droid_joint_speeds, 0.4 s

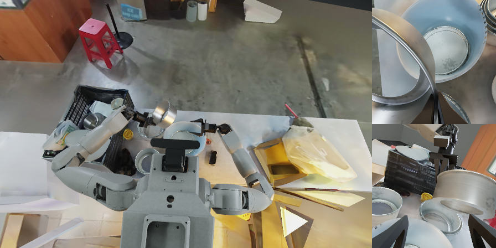R joints -9 -41 24 107 -30 13 59, 472 -63 319, 2 100 -1, 93 -1 36, 68. L joints 36 65 -49 -107 18 0 63, 501 189 269, -1 -71 -70, -92 28 -28, 4. Camera -128 -48 1467, 47 2 -88, 5 -100 1

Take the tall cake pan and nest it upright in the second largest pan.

[0.00, 0.00, 0.00, 0.00, 0.00, 0.01, 0.00, 0.22, 0.11, -0.01, -0.09, -0.03, -0.62, 0.29, 0.30, 1.00]
